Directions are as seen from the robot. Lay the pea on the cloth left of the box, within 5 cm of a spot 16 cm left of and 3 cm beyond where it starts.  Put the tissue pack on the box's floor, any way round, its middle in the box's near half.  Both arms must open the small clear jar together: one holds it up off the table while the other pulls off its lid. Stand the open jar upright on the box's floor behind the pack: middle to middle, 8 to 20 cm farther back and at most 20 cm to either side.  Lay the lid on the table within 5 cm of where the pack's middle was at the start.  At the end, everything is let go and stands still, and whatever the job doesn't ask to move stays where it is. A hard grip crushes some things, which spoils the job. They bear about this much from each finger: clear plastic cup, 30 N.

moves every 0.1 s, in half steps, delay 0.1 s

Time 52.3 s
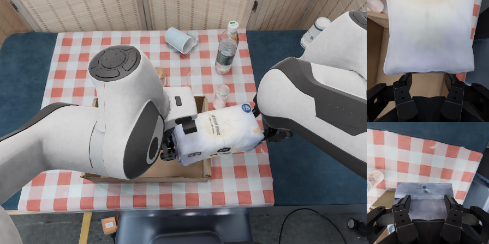C566 R552643306482598496520499402055e571527203 L497646296517599502520498402054e450527199

R377502484500512504500 L438480503506512492500
R395502487500510504500 L456480502506510492500
R389500486500510504500 L452480502506510492500
R385500484500510504500 L448480501506512494500
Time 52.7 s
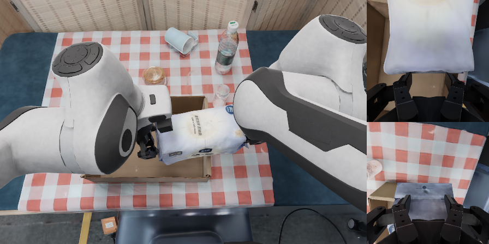C566 R541643305482598496515499401055e570527203 L486645297518598501516498401054e449527196

R373500484502512504500 L436482501506514494500
R393500487502510504500 L454482500506512496500
R389502486502510504500 L452484500504512496500
R385502486500510506500 L448484499504512496500
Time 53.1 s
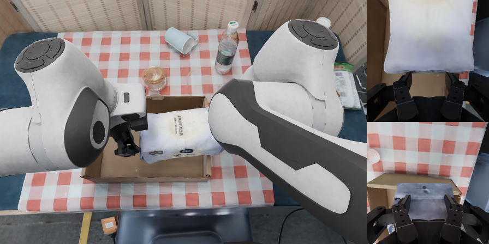C566 R530643303482598497511499401055e569527202 L474645299519598501512499401054e447527195

R373502486500512506500 L436484499504514496500
R362508487500512504500 L426490500504514496500
R356512489500512504500 L422498500504514496500
R364516493500512504500 L430502498504514496500
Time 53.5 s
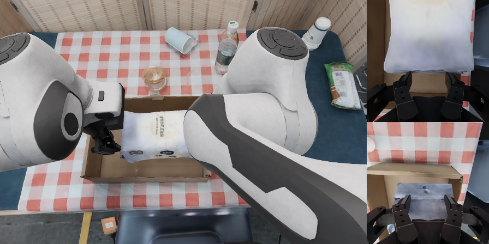C566 R518643300482598499505500400055e568527203 L462645299519598500506499400054e446527195

R388542498498508506500 L452530498502510496500
R410568503498506506500 L474558497502508496500
R429566508498504506500 L496562498502506498500
R443580509498504504500 L508578496
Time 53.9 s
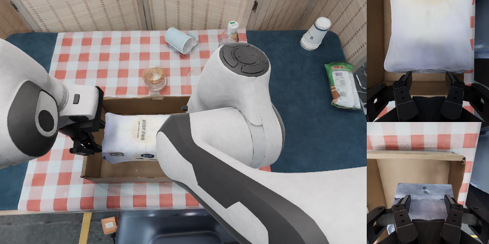C566 R508648298482598500502500400055e565527208 L452648300520598500502500400054e445527198

R449588509498504504500 L516588497
R453574510 L520576497502504496500
R458580508 L524582495502502494500
R457578510502500506500 L524580497502502494500
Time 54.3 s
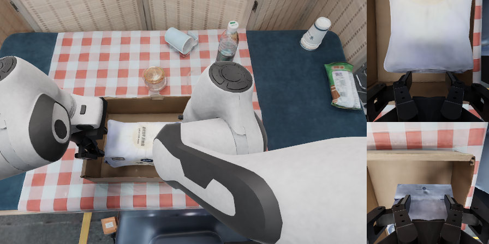C566 R507660298482598499500499400055e561527218 L450659300519598500501499400054e444526208

R457572510502500506500 L524574497502502494500
R457566510502498506500 L524568495
R455556510502498506500 L522558495
R455548512504498504500 L522548497
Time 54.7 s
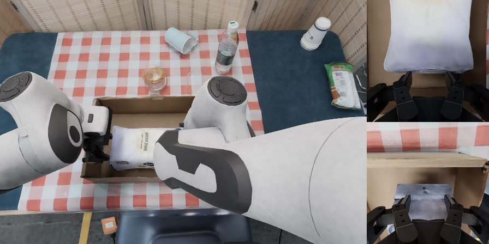C566 R507670298482598498499498400055e557528227 L451670300520598499501499400054e444527218

R453538512504498504500 L520538497
R453530512504498504500 L520530499
R453524514504498506500 L520524499
R453522514504498506500 L520522501
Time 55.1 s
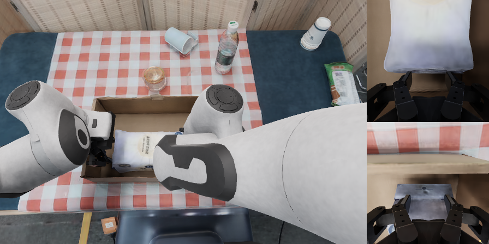C566 R507676298482598498499498400055e555530232 L451676299520598499501499400054e444528225

R453522516504498506500 L520520501
R455522516504498506500 L520522501
R453518516504498504500 L520518501
R453514516 L520512501
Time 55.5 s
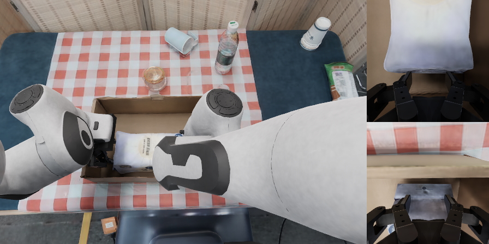C566 R507678298482598499499498400055e554531235 L451678299520598499501499400054e444529228

R453510516 L522506501
R455508516 L522502501
R455508516 L522502499
R455508516 L522502499
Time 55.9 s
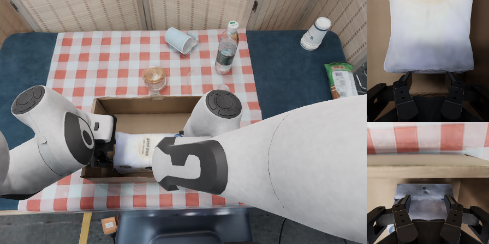C566 R507679298482598499499499400055e554531235 L451679299520598499501499400054e444529229

R455508516 L522502499
R455508516 L522500499
R455508516 L522500499
R467506512 L510498501
R480502509 L500496500
R498486504 L492474500
R516468501 L484454501
R518424499 L484412499
R518384499 L486374497
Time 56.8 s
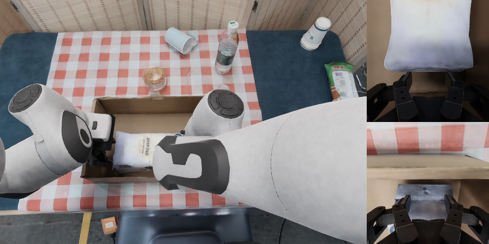C566 R508677298481598499499499400055e556530231 L449677300521598498499499400054e444528225

R525358513500498508500 L504352502506492494500
R539350528501498510500 L520344505508486492500
R552388547501498516511 L542376510509482486511
R559430563499496520511 L557410513507480484511
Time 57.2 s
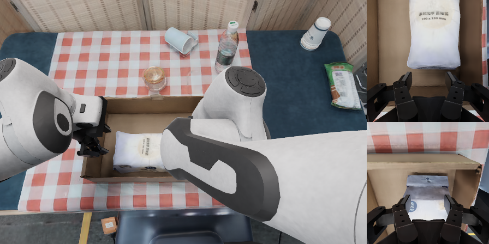C566 R511659300477597500500500400056e561527219 L451659303524597501501500400056e444526212

R560468573497496524508 L571440518507478480508
R539494558495496520500 L561470513503482484500
R535506566495496520500 L567478517503482484500
R530510572495494522500 L573478524503478482500
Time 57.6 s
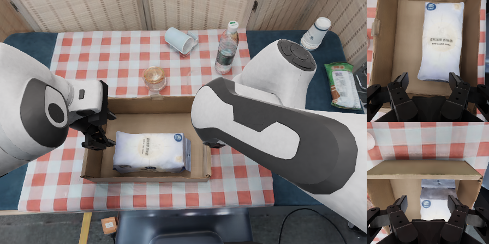C566 R521652308467595501500501400066e566526215 L459649306531595506509503400065e444526203

R536510584495492526500 L583474530505476478500
R528510574495494520500 L565480525505480482500
R534512580495494522500 L563482529507480482500
R534514584497494524500 L566482535507476482500
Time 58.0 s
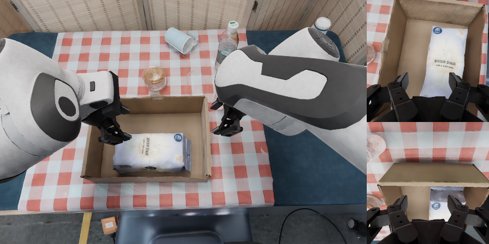C566 R528652317457590499502500400065e566527223 L471645309540591510518503402065e444526204

R539512592497494526500 L576480542507474480500
R532512578497496520500 L558486533507480486500
R536514582497496520500 L562486533507480484500
R536514584497494524500 L564484537507476482500
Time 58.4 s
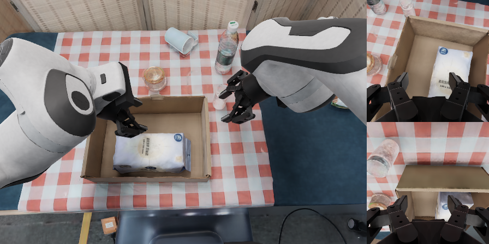C566 R533652325449586498503500400065e567528231 L479642313546588515526504403065e444526205

R541512592497494528500 L574482542507474480500
R534514578497494522500 L556488533505480486500
R536516580499494520500 L560486533505478486500
R534518580499494520500 L564484539507476482500
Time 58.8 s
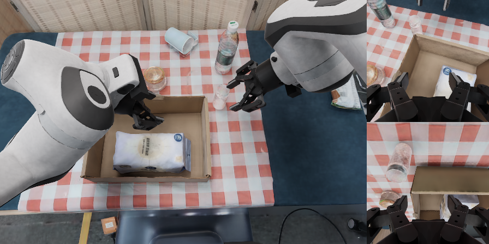C566 R541652335440580496505499400065e568532242 L490639318552582522535503406065e445526207

R532514582499494522500 L570480542507474480500
R527514569499496518500 L552488533507480486500
R521516557499496514500 L545492528506482490500
R512516545497496512500 L535494528506484490500
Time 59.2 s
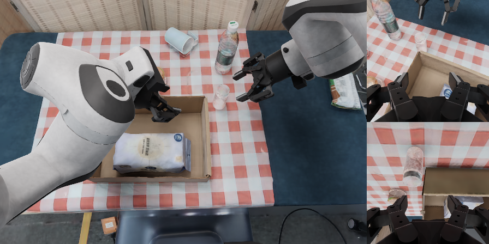C566 R545652342434575496506500400065e569535249 L499635322557577528543501410065e446526210

R504512536497496510500 L533494528506484490500
R504510534500496508500 L529494523506486492500
R504510530500498508500 L523496521506488494500
R505508528500498506500 L517498519506490496500
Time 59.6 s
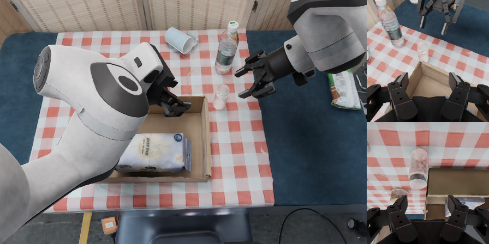C566 R546653345432573495507499400065e570537253 L505634325559574532548499412065e447526212

R505510524500498506500 L509502514506492498500
R503510522 L507502512506492498500
R501510518 L507502512506492498500
R501510518 L509500512506492498500
